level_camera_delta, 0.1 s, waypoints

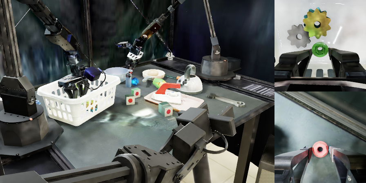R -42 435 1359, -38 91 15, 36 0 93, 32. L -228 417 914, 8 100 -4, -51 1 -86, 32. Camera 448, 0 38 93, 100 0 0

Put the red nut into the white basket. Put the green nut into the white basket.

R500500500500499501468 L500499501500500500524
